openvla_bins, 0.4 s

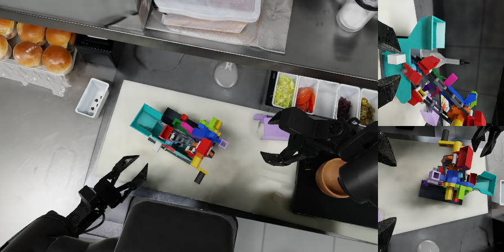R 205 33 845, -49 4 87, 31 -93 22, 81. L -149 113 978, 66 -64 40, 75 62 -25, 37. Camera 1110, 0 -24 -97

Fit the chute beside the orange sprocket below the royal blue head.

128 128 128 128 128 128 219 73 108 96 148 147 163 102
